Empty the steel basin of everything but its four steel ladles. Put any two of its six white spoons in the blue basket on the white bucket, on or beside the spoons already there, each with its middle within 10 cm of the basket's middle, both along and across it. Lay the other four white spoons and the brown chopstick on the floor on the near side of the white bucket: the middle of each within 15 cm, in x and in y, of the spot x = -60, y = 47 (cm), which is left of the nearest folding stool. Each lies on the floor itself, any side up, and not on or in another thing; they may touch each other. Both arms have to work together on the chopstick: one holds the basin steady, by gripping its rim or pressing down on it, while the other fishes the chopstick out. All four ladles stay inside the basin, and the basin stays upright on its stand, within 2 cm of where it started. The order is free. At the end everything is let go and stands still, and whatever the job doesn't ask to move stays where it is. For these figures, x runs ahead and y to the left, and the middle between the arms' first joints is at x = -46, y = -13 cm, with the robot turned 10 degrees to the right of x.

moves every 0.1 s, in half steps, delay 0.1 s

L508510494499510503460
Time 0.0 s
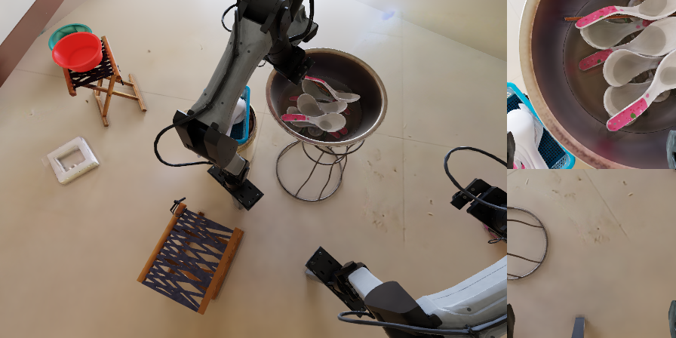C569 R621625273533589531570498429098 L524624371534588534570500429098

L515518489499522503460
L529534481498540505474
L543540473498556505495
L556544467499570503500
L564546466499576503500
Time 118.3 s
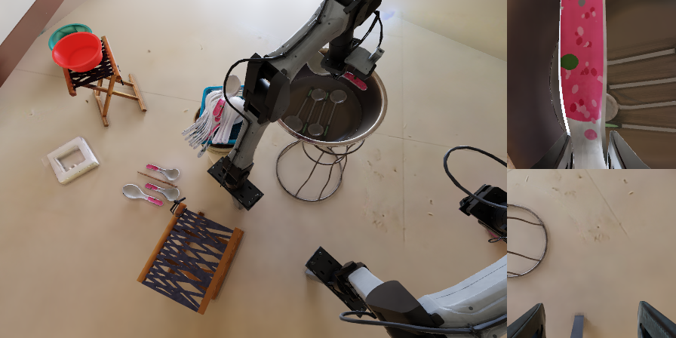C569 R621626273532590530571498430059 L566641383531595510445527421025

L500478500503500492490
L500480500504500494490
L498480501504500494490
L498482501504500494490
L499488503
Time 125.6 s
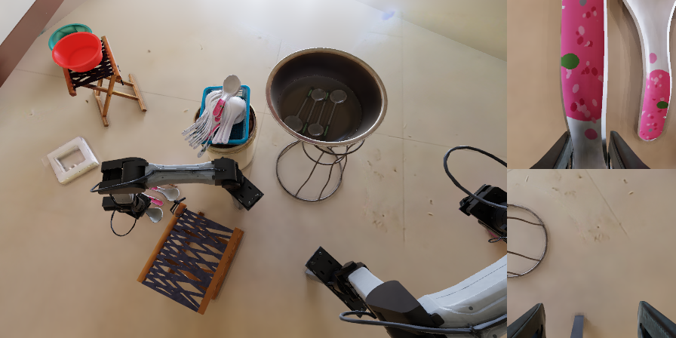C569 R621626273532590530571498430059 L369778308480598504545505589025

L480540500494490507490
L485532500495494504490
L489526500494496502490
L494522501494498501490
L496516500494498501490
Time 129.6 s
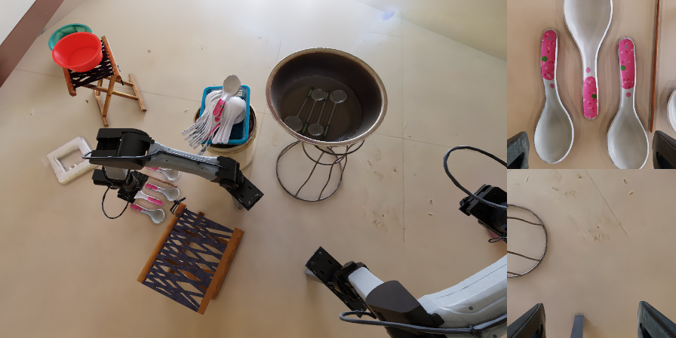C569 R621626273532590530571498430059 L372744327477597507539503592080

L511402561512490508500
L507436536509492505500
L505460517505494502500
L501474506
L500476504
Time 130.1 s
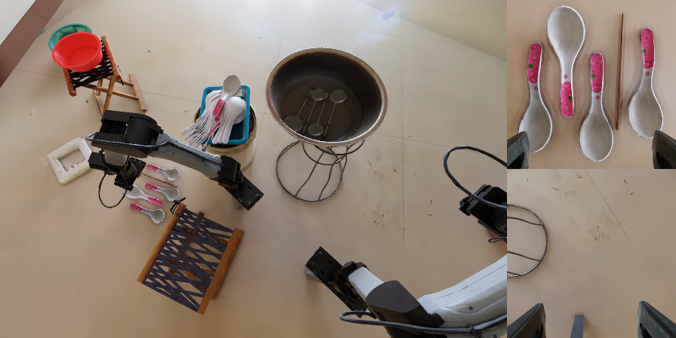C569 R621626273532590530571498430059 L374735334475596510536500593080

L495474504
L495474504
L493476505
L493480505
L495488504
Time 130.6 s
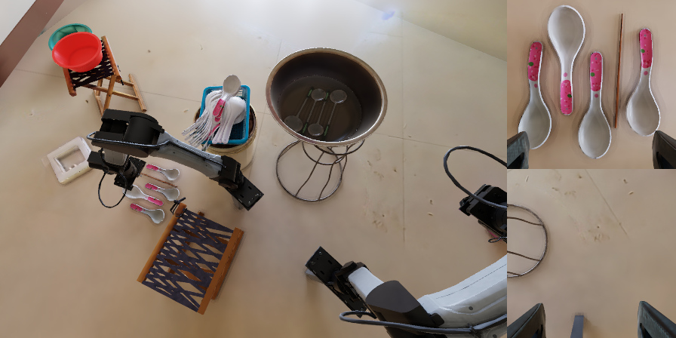C569 R621626273532590530571498430059 L374732334474596510535499594080

hold
hold
hold
hold
hold
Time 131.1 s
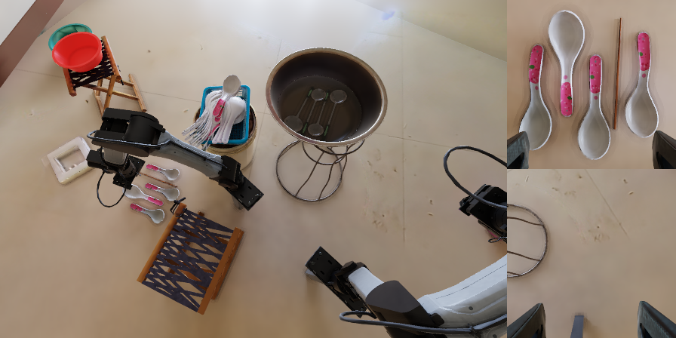C569 R621626273532590530571498430059 L374731335473596510535499594080

hold
hold
hold
hold
hold
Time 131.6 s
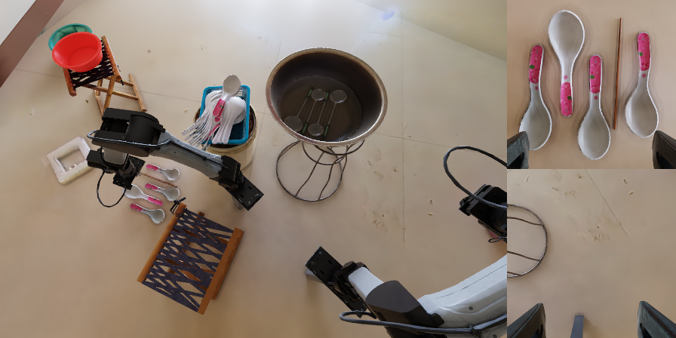C569 R621626273532590530571498430059 L374731335473596510535499594080

hold
hold
hold
hold
hold
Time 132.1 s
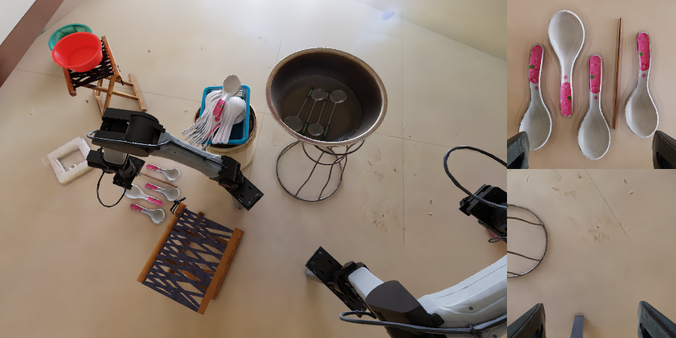C569 R621626273532590530571498430059 L374731335473596510535499594080

done
